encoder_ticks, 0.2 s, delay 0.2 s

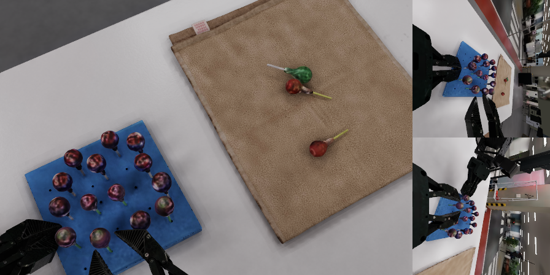R joints -12 -17 62 -113 -32 28 -54, 418 81 88, 88 24 -41, 28 -96 5, 32. L joints -19 40 -27 -86 10 16 -54, 491 147 27, 28 -73 -62, -94 -34 -3, 0. Camera 236 38 745, 36 -19 -91, -46 -89 0
1913,1852,2748,758,1678,2364,1431,32,1829,2506,1739,1065,2159,2231,1438,0

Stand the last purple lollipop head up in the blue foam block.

1976,1715,2656,502,1540,2467,1362,72,1837,2508,1732,1074,2152,2234,1443,0
